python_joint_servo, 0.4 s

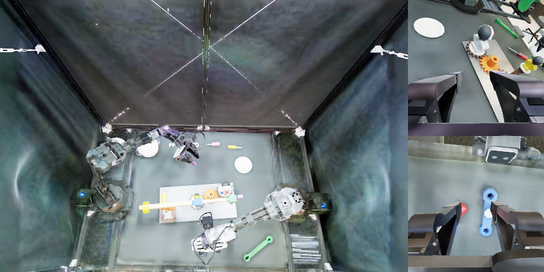R joints 22 27 -10 11 69 104, -229 -33 77, -19 -1 -98, -9 100 1, 39. L joints 45 16 13 -64 67 83, 178 38 154, -48 -69 -53, -87 33 37, 39. Camera -232 12 1256, 45 -1 -90, 1 -100 2
right.servo_j([0.392, 0.466, -0.170, 0.199, 1.196, 1.815])
right.gripper.move(0.039)
left.servo_j([0.794, 0.275, 0.224, -1.123, 1.164, 1.455])
left.gripper.move(0.039)

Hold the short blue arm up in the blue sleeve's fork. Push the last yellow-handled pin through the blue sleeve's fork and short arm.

right.servo_j([0.311, 0.519, -0.206, 0.222, 1.178, 1.802])
right.gripper.move(0.038)
left.servo_j([0.710, 0.514, -0.071, -1.212, 0.832, 1.566])
left.gripper.move(0.038)
